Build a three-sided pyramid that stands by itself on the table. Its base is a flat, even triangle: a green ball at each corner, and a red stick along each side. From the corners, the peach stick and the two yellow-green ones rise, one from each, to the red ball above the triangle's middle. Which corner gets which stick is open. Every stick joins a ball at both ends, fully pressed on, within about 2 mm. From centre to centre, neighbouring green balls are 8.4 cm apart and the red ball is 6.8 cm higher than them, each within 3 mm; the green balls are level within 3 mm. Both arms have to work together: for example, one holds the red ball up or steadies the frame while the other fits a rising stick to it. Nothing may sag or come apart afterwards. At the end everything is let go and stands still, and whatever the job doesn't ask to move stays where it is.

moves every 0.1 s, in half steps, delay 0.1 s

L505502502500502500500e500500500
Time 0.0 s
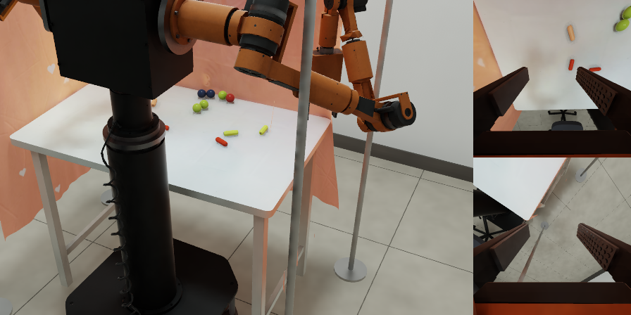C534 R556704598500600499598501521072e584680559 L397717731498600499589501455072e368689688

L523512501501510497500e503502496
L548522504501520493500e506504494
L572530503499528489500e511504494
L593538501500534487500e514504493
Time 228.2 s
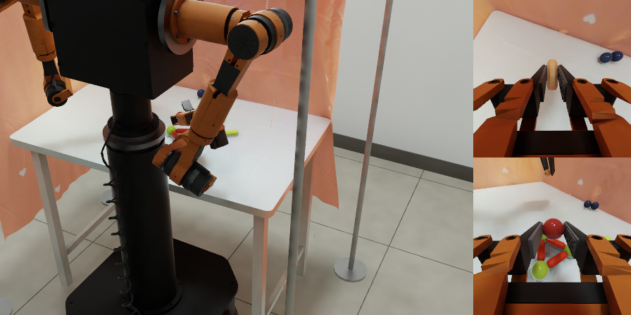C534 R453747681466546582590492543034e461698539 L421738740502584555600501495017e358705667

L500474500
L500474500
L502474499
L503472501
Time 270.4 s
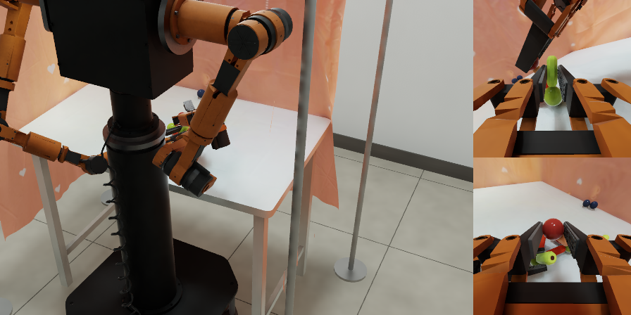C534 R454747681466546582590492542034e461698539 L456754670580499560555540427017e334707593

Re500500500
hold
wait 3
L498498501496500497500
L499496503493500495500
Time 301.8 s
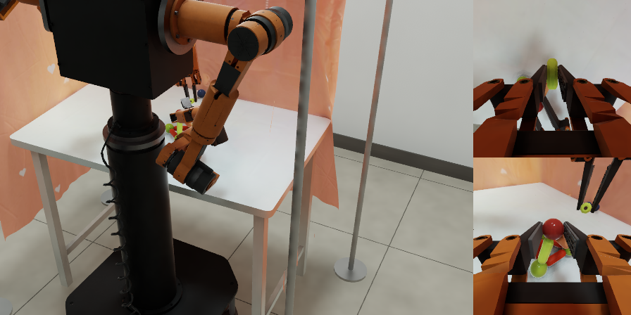C534 R452747685466546582590492542034e463699542 L459745703511599494599489500017e386692678

L478504496487490500500
L482502496487490500500
L477504492481486499500
L475506491481484499500
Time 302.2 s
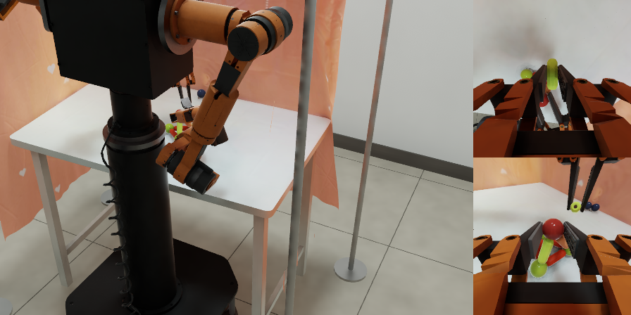C534 R452747685466546582590492542034e463699542 L455745702514598484599488511017e382692680

L474506489479484500500
L473506487477482499500e477502508
L479506491481486499500e478502509
L481506490480486501500
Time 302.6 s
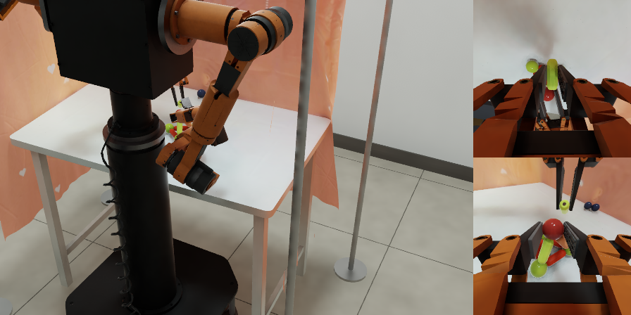C534 R452747685466546582590492542034e463699542 L449746701517594471597490524017e378693680

L482506487478484501500
L485506490481486499500
L487504489481486499500
L489506488481484499500
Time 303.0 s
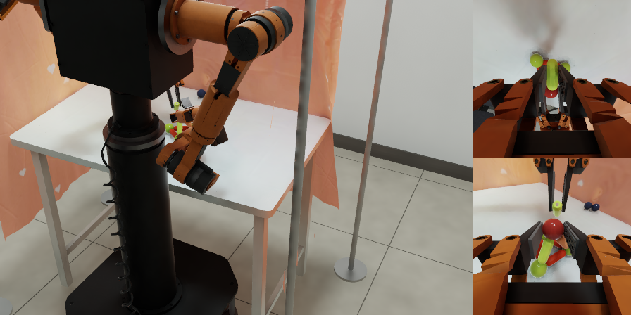C534 R452747685466546582590492542034e463699542 L447747698521589460593494536017e376694680

L489506488481486499500
L494504492489492501500
L494504494489492501500
L495504491486488499500
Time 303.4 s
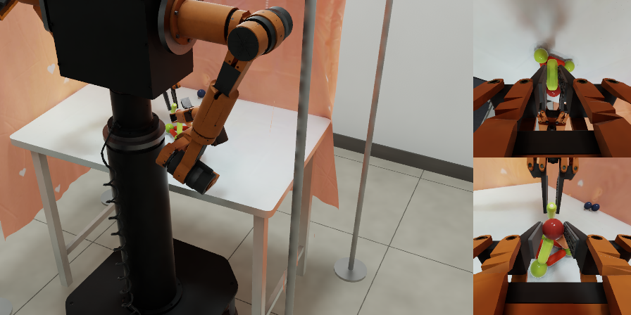C534 R452747685466546582590492542034e463699542 L445748696525584453590498544017e375695679

L494504489484488499500
L495504491487490500500
L498504492488490499500
L498504492487490498500
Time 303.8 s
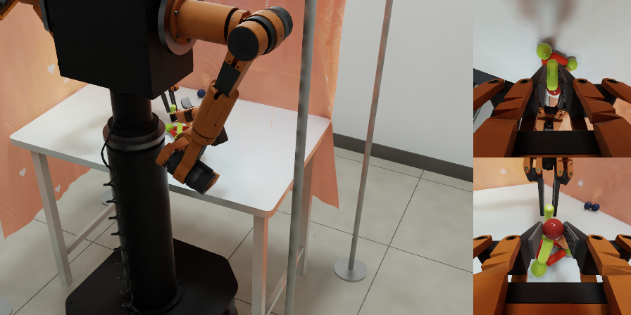C534 R452747685466546582590492542034e463699542 L444749694529579446586503551017e374695679

L498504492486490499500
L499504494488492499500
L497504495491492500500
L499502494489492501500
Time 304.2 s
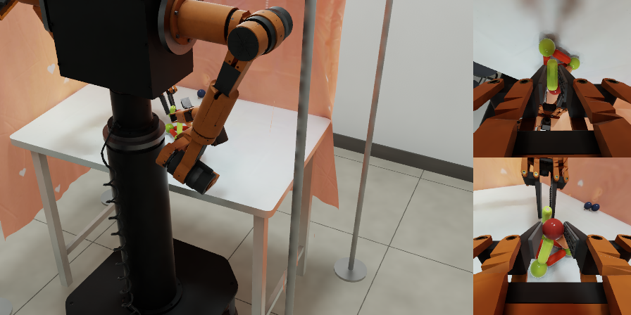C534 R452747685466546582590492542034e463699542 L444750693534574442582507556017e373696678

L499502494488494499500
L500502496491494500500
L501502497493494499500
L501502497493494499500
